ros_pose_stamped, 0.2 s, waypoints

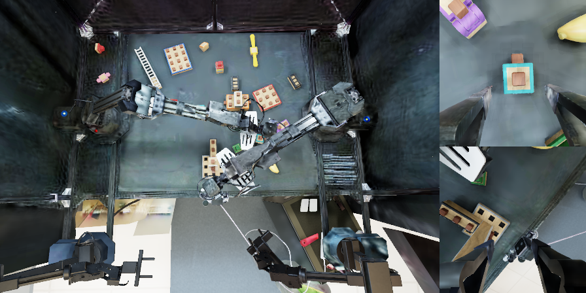R -240 -62 173, 0 1 -100, -82 -57 0, 47. L -85 -166 39, -8 -48 -87, -99 16 0, 53. Camera -310 -5 1035, 19 -1 -98, -1 -100 1
right_pose: {position: {x: -0.2400, y: -0.0617, z: 0.1729}, orientation: {x: -0.886, y: 0.464, z: 0.001, w: 0.003}}
right_gripper: {position: 0.0468}
left_pose: {position: {x: -0.0846, y: -0.1662, z: 0.0393}, orientation: {x: 0.625, y: -0.738, z: 0.164, w: 0.192}}
left_gripper: {position: 0.0534}

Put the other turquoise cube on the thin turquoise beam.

right_pose: {position: {x: -0.2419, y: -0.0631, z: 0.1737}, orientation: {x: -0.886, y: 0.463, z: 0.002, w: 0.005}}
right_gripper: {position: 0.0482}
left_pose: {position: {x: -0.0856, y: -0.1761, z: 0.0432}, orientation: {x: 0.622, y: -0.736, z: 0.174, w: 0.200}}
left_gripper: {position: 0.0535}
